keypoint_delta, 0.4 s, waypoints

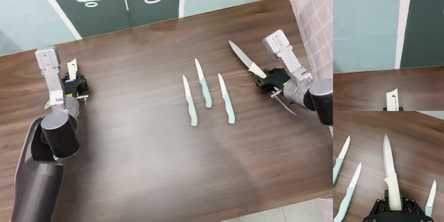R 261 893 239, -27 85 45, 85 -2 53, 22. L -254 898 237, -13 71 69, 98 -1 18, 22. Camera 951, 0 99 16, 100 0 0

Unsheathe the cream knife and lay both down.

R479511462551497532518499496 L388503498482501496525501505
